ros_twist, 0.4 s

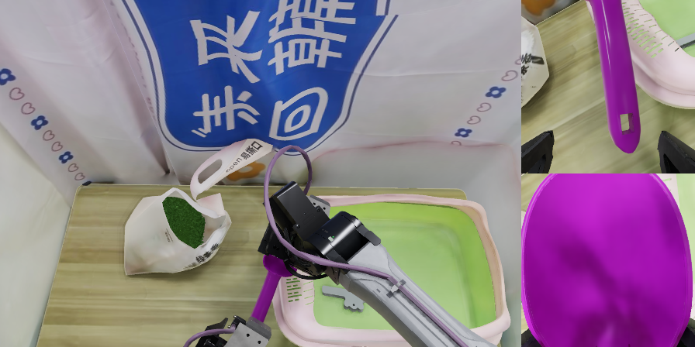R 295 -38 202, 24 23 -94, -28 -91 -29, 66. L 137 35 182, 70 -21 -68, -43 -89 -16, 69. Camera 71 -5 943, 45 3 -89, 6 -100 0

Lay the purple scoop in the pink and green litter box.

right_twist: {linear: {x: 0.068, y: -0.072, z: 0.055}, angular: {x: -0.18, y: -0.10, z: 1.17}}
right_gripper: {position: 0.025}
left_twist: {linear: {x: 0.007, y: 0.043, z: 0.019}, angular: {x: -0.12, y: 0.02, z: -0.04}}
left_gripper: {position: 0.089}
